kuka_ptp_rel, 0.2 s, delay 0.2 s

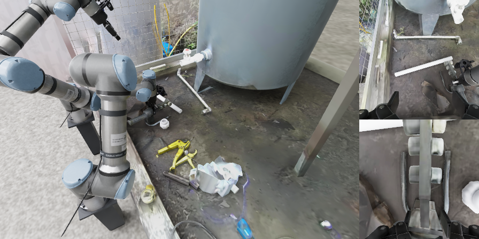R joints -35 -122 -104 -41 94 41, 450 135 84, -2 8 -100, 23 -97 -9, 52. L joints -43 -52 -109 -86 69 43, 372 358 534, 50 2 -86, -1 -100 -2, 88. Camera 188 -794 958, 32 63 -71, 89 -46 0

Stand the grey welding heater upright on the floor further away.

R: PTP_REL {A1 0.00, A2 2.94, A3 1.02, A4 -4.09, A5 0.00, A6 0.00}
R: GRIP(11.7)
